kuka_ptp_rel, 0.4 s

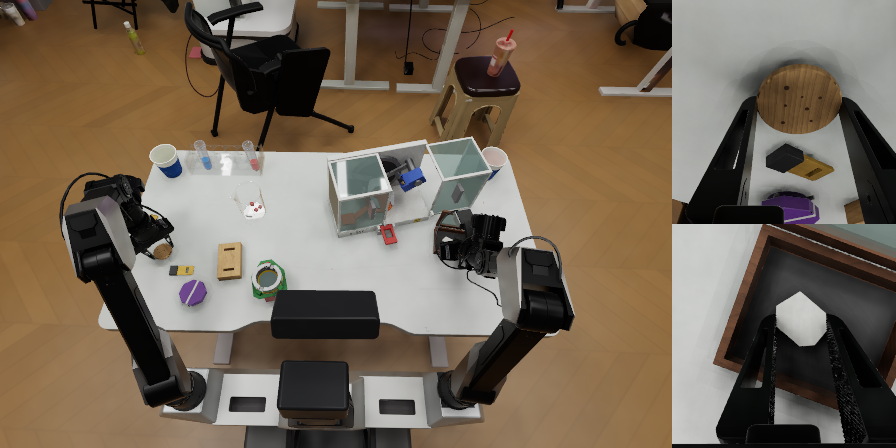R joints -8 105 -38 -12 11 -15, 363 -349 20, 62 12 -77, 19 -98 -1, 28. L joints 20 130 -100 65 -2 -23, 340 443 23, -4 -2 -100, 68 -74 -1, 48. Camera -93 -26 896, 51 -1 -86, 0 -100 1

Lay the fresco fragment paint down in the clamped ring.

R: PTP_REL {A1 -1.28, A2 -8.41, A3 -2.51, A4 11.14, A5 0.76, A6 -1.05}
R: GRIP(22.6)
L: PTP_REL {A1 0.03, A2 0.01, A3 -9.23, A4 8.74, A5 -0.18, A6 -0.09}
L: GRIP(37.3)
